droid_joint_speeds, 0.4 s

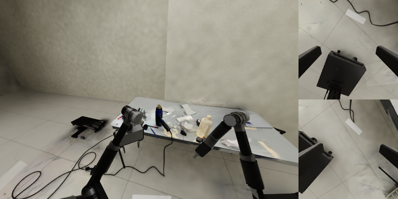R joints 136 -79 -98 -103 32 131 -17, 538 -268 145, 22 18 -96, 65 -76 0, 82. L joints -122 -115 126 -96 5 134 -64, 559 137 146, 8 4 -100, 42 -91 0, 82. Torso joints 457. Base. Camera 130 0 696, 90 4 -44, 3 -100 -3

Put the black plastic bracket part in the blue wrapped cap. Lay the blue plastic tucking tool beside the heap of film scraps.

[0.00, 0.00, 0.00, 0.00, 0.00, 0.00, 0.00, 0.00, 0.00, 0.00, 0.00, 0.00, 0.00, 0.00, 0.00, 0.00, 0.000, 0.049, -0.003, 0.000]
